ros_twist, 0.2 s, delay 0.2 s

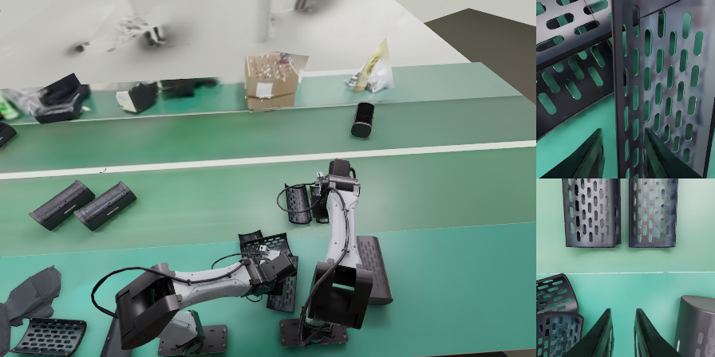R 306 -250 191, 32 1 -95, -1 -100 -1, 19. L 143 -63 44, 27 -16 -95, -22 -97 10, 32. Camera -119 -62 896, 64 -2 -77, -6 -100 -3

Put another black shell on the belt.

right_twist: {linear: {x: 0.000, y: 0.000, z: 0.000}, angular: {x: 0.00, y: 0.00, z: 0.00}}
right_gripper: {position: 0.018}
left_twist: {linear: {x: 0.003, y: 0.002, z: 0.000}, angular: {x: 0.01, y: -0.04, z: 0.01}}
left_gripper: {position: 0.000}
